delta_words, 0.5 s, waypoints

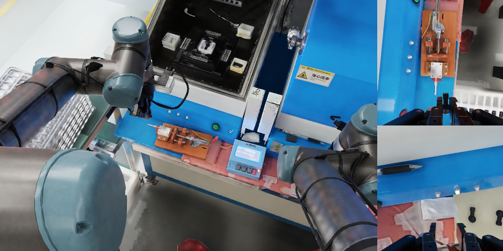R 380 873 394, 2 100 4, 86 1 -50, 34. L -124 803 565, 0 100 0, -28 0 -96, 13. Camera 937, 0 84 54, 100 0 0

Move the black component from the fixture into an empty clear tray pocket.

R right 51 down 15 near 19 tipnear 2 cw 2 tipleft 1 L left 212 up 89 near 10 cw 3 close 13
